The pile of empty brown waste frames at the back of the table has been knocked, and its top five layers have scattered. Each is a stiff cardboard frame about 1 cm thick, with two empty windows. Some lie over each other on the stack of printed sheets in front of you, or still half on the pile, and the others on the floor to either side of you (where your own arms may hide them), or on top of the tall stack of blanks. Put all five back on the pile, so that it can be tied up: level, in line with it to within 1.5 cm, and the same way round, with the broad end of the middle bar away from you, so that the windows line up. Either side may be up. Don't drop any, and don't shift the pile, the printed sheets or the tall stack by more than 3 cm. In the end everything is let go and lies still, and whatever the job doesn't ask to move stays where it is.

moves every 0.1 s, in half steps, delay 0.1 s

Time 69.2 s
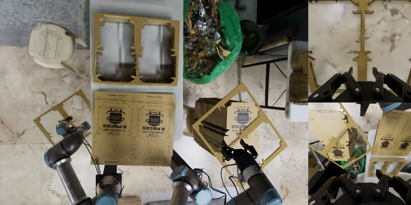C599 R623725195499586550400500499088 L372999187489598515417499444070

L500534498
L500534500
L500534500
L500532500
L500526502
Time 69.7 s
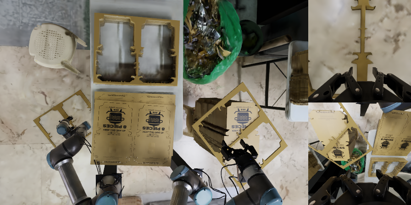C599 R623725195499586550400500499088 L372999187489598515418500443070

L500522502
L500514502
L500510502
L500504502
hold
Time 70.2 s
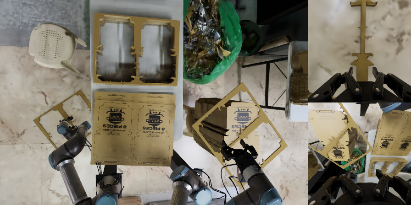C599 R623725195499586550400500499088 L372999187489598515418500443070

L502500502500500500460
L502500500500500500460
L502498500500500500460
hold
L500496502500500500460
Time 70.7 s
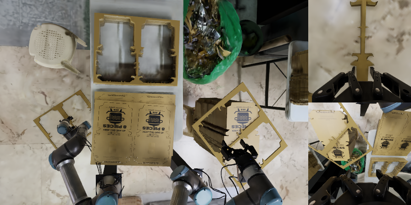C599 R623725195499586550400500499088 L372999187489598515418500443047

L498494502500500500460
L499488504500500500460
L497486505500500500460
L497474505
L497466505
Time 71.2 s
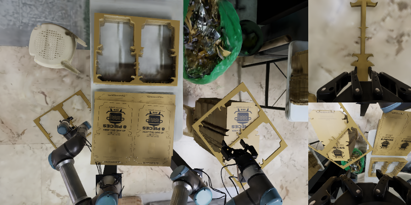C599 R623725195499586550400500499088 L372999186490598515418500443040

L497458505
L497452505
L497448505
L497448505
L497446505
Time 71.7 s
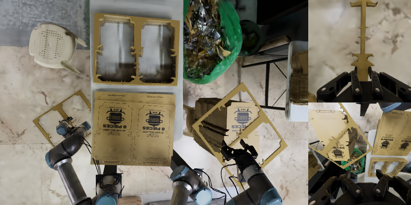C599 R623725195499586550400500499088 L372999186490598515418500443040

L497448505
L497458505
L497470505
L497482505
L497490505
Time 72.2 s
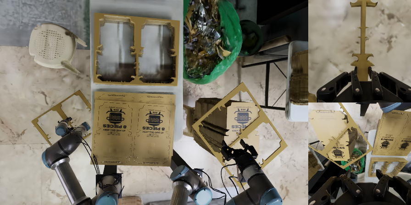C599 R623725195499586550400500499088 L372999187490598515418500443040

L497494505
L497496505
L499498504
hold
hold
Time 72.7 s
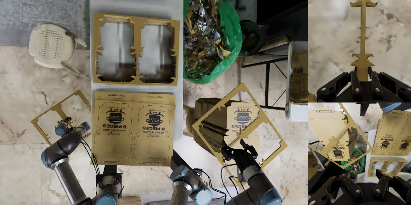C599 R623725195499586550400500499088 L372999187489598515418500443040

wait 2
L497496505
L488482516500504500490
L477458536500510500490
L460428562500516500490
L448392588500522500490
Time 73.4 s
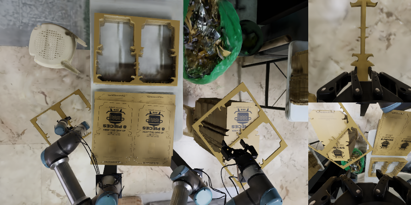C599 R623725195499586550400500499088 L370999189489598515417500444040

L435356610498530498490
L425320626498536498490
L420282638498542498490
L438322608498534498490
L440296607498536498490
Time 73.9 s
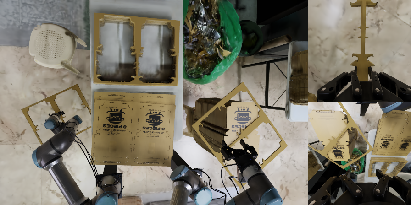C599 R623725195499586550400500499088 L362983204492598516410500456040

L444266607500540498490
L457308583500532498490
L457268585500540498490
L463236580500544498490
L474282560500536498490
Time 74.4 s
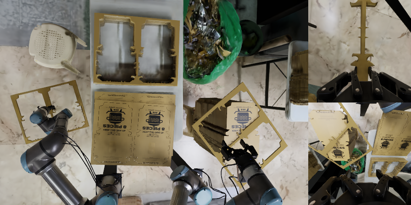C599 R623725195499586550400500499088 L353948221496599517403500476040

L480244557500542498490
L490214546502546498490
L496268531502538498490
L507234521502544498490
L521214505502548498490
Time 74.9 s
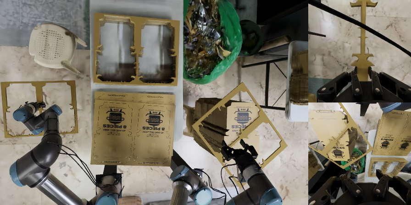C599 R623725195499586550400500499088 L349909231501598518400501498040

L520270497502538500490
L532244483504542499490
L546232467504546499490
L540286470504536499490
L554270454504540499490
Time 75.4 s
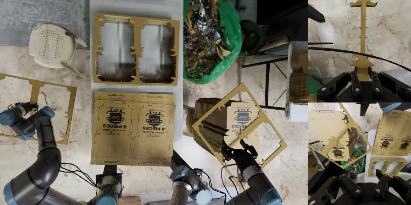C599 R623725195499586550400500499088 L352875231505598518402501518040

L566268440504542497490
L580256424504546497490
L565310434504538497490
L572316425504538499490
L576332421506536499490
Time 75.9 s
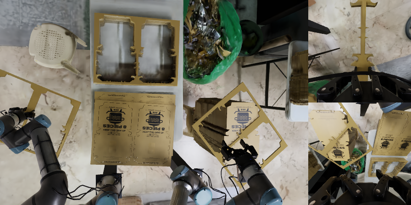C599 R623725195499586550400500499088 L361839223509598519408501539040

L581336414506536499490
L581348414506534499490
L575370419504530499490
L563398431504524499490
L547428447502518500490
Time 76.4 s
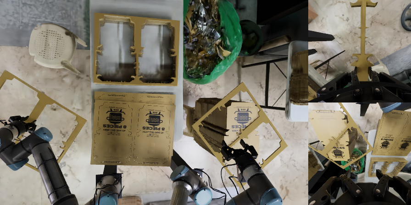C599 R623725195499586550400500499088 L373813211513597519417500556040

L531456463502512500490
L519476477500506500490
L510488488
L505494493
L503498495
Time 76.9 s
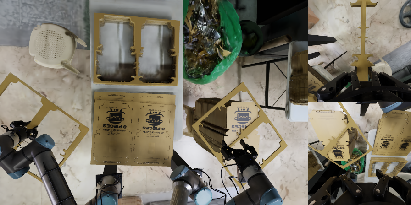C599 R623725195499586550400500499088 L378806206514597520421499561040

L501500496
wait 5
L501500508
L504498526500498500490
L510496555498494498490
L519492592496492499490
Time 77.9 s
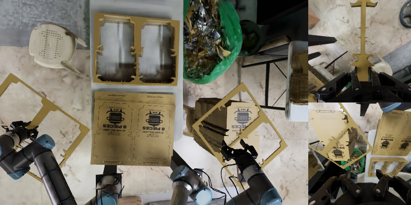C599 R623725195499586550400500499088 L378805205515597519421500561040

L532490631494488499490
L550488669492484501490
L569486702490480501490
L595486731490476503490
L580490685492480501490
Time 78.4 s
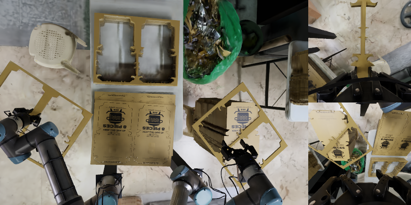C599 R623725195499586550400500499088 L384804226513598517417502556040

L603490702492478503490
L631490716492476503490
L611494674494480503490
L645494698494478503490
L677496711496474503490
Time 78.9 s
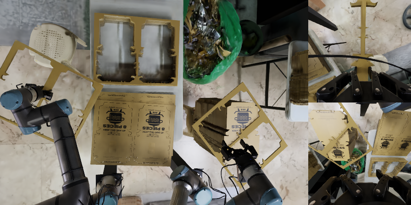C599 R623725195499586550400500499088 L398802254510598514411503546040

L649496671496480503490
L688498686499476504490
L723500691499474504490
L685500652499478504490
L722502659500476502490
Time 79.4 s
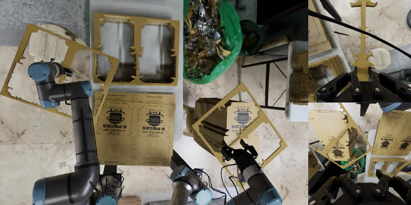C599 R623725195499586550400500499088 L425801285507599514406502534040

L667502612500482502490
L705504621500480502490
L742506624502476502490
L702506599502480502490
L732508597502478502490
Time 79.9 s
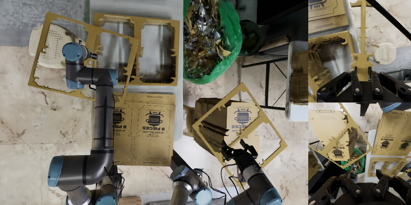C599 R623725195499586550400500499088 L455801305504599514403500524040

L749510588504478501490
L699510567502482502490
L717510560504482499490
L717510550504482499490
L722512542504482499490
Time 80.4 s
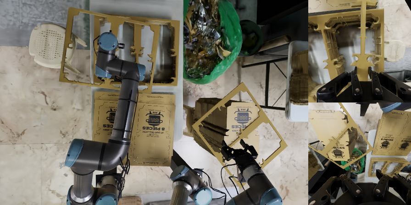C599 R623725195499586550400500499088 L488802317501599516401499513040

L711512533504482499490
L681510523504484499490
L635508513504488499490
L590506508502492500490
L553506505
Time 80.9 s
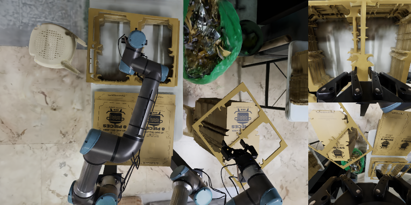C599 R623725195499586550400500499088 L515803322500598518400499505040

L529504502
L514504502
L508504501
L504504501
L502502500
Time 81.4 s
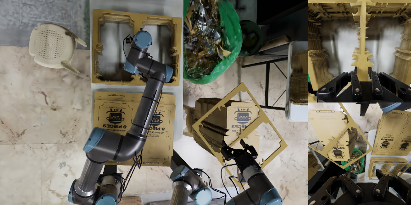C599 R623725195499586550400500499088 L521803322500598519400499503040

L502502500
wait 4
L498508500
L498514500
L498522500
L498526500
L498530500
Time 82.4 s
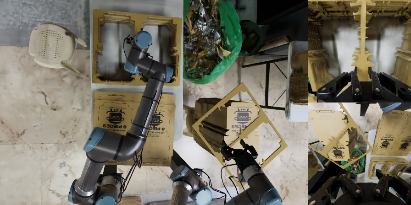C599 R623725195499586550400500499088 L522805322500598519400500503040

L498530500
L498532500
L498532500
L498532500
L498530500
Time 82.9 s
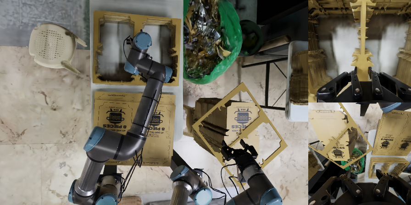C599 R623725195499586550400500499088 L522809322500598519400500503040

L498526500
L498522500
L498516500498500500530
L498510500498500500530
L498506500498500500530
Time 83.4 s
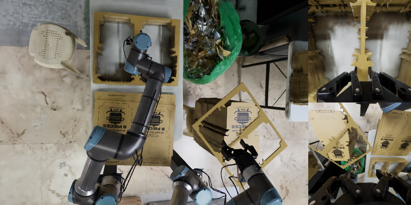C599 R623725195499586550400500499088 L522813322500598519400499503040

L498504498498500500530
L498498498500500498523
L498490500500500498508
L500478500
L500466500
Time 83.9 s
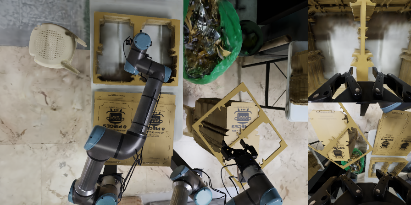C599 R623725195499586550400500499088 L521814322500598518400500503070

L500454500
L500446500
L500444500
L500456500
L500466500
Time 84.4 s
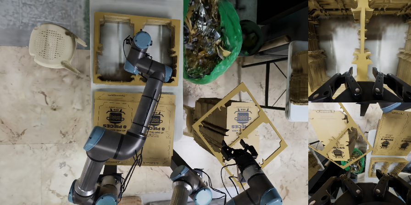C599 R623725195499586550400500499088 L521808322501598518400500503070

L500478500
L500484502
L500488502
L500490502
L500492500
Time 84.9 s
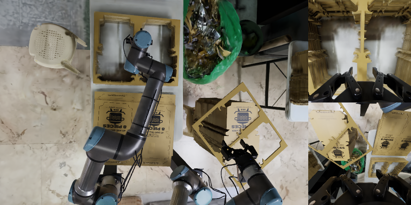C599 R623725195499586550400500499088 L522806322501598518400500503070

L500494500
hold
hold
hold
hold
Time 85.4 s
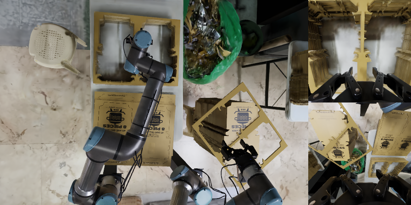C599 R623725195499586550400500499088 L521805322501598518400500503070

L498504500
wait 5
L494496497
L476480489
L446456477502500500500
L412422462
L375390441506500499500
L341368415508500499500
L312354385510500497500
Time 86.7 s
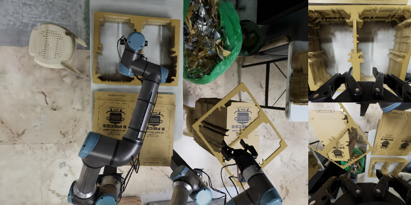C599 R623725195499586550400500499088 L512797318501598519400500503070

L349382402508500497500
L337382375508500497500
L325384347510500499500
L361408372508500499500
L344406340510500499500
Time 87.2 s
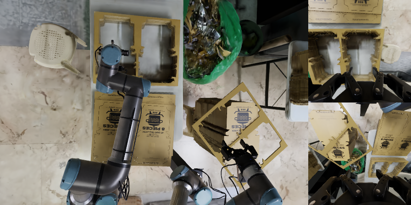C599 R623725195499586550400500499088 L486779301502597523400501503070

L338412313510500501500
L371434344508500501500
L363438315508500501500
L364450297510498501500
L396464335508498501500
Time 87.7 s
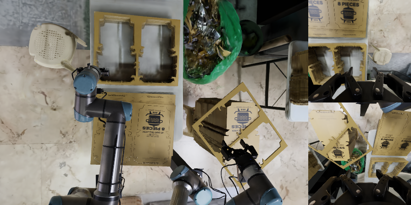C599 R623725195499586550400500499088 L464767277502596527400501503070

L396472317508498501500
L403484310508500501500
L405492301508500501500
L414500308508500501500
L432506334506500501500
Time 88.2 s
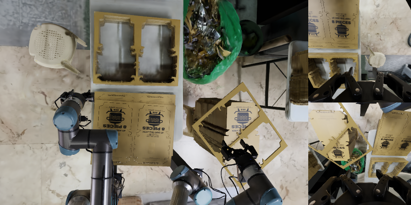C599 R623725195499586550400500499088 L448763249501595531400501503070

L452508373
L470506417
L483504452
L490502475
L496500488
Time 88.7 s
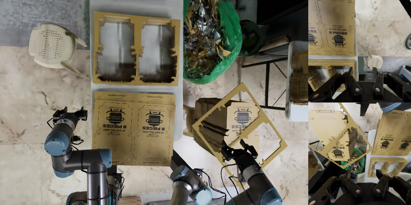C599 R623725195499586550400500499088 L441764231501594533400500503070

L499500496
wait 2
L501498504
L501498504
L501498504
hold
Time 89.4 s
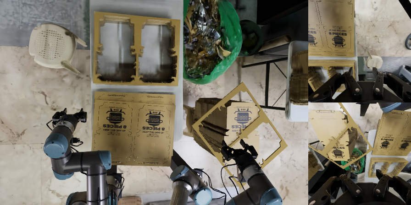C599 R623725195499586550400500499088 L440764229501594534400500503070

hold
hold
R515510504498506500500
R556536512494520503500
R618574522489544506500
R682620527481568509500
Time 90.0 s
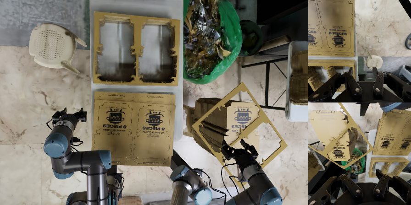C599 R625726195500587550400499502088 L440764230501594533400500503070

R733662520477592511500
R696638513481576509500
R710660497481586509500
R711670478481592507500
R666638477484574504500
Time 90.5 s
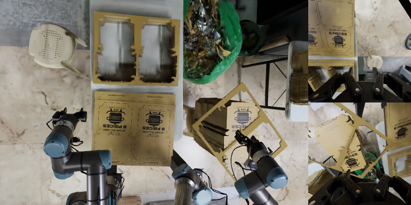C599 R655746198513592538408497540088 L440764230501594533400500503070

R664644463486576504500
R644632458488570502500
R617612459490560501500
R582580468494542501500
R550550479496526501500
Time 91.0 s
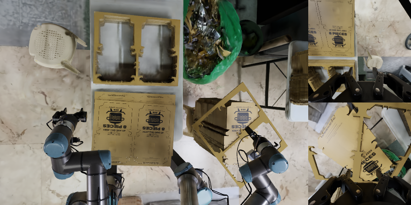C599 R679767193524594524430499572088 L440764230501594533400500503070

R527526488498514500500
R513514494498508500500
R506506497
R502504498
hold
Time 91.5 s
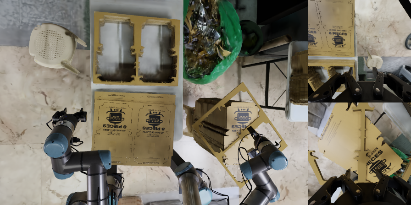C599 R683771191525595521437500578088 L440764230501594533400500503070

hold
hold
hold
R498508500500498500482
R500518502500500500482
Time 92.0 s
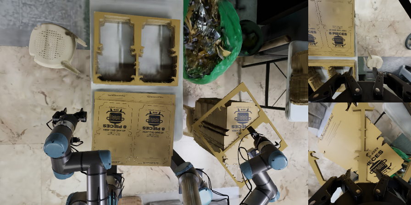C599 R683772191526595520437500578088 L440764230501594533400500503070

R500526502500500500482
R500532502
R500534502500500500490
R500534500
R500536500
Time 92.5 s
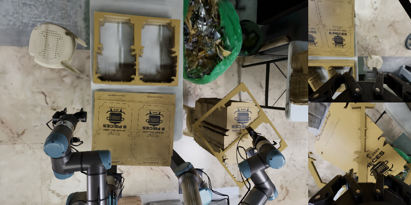C599 R683775191525595520437500578070 L440764230501594533400500503070

R500536500
R500536500
R500536500
R500534500
R500532500
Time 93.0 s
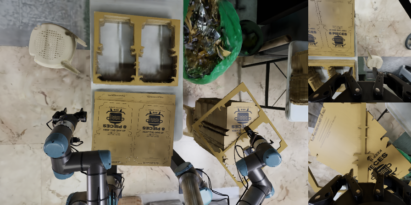C599 R683781191525595520437500578070 L440764230501594534400500503070

R500526500
R500520500
R500514500
R500508500
R500504500
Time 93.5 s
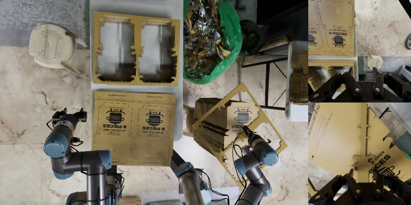C599 R683784191525595520437500578070 L440764230501594534400500503070

hold
R500500500500500500460
R500500500500500500460
R500498500500500500460
hold
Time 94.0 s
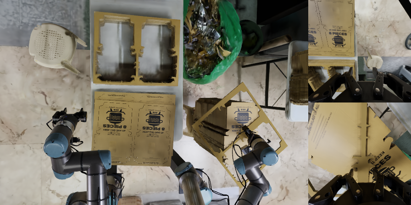C599 R683785191526595520437500578070 L440764230501594534400500503070

R500496500500500500460
R500494500500500500460
R500490500500500500461
R500486500502500500461
R502474502502500500461
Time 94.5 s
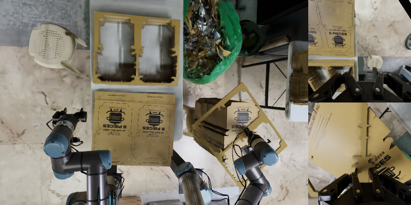C599 R683785191525595520437500578040 L440764230501594533400500503070

R502464502
R502456502
R502450502
R502458502
R502468502
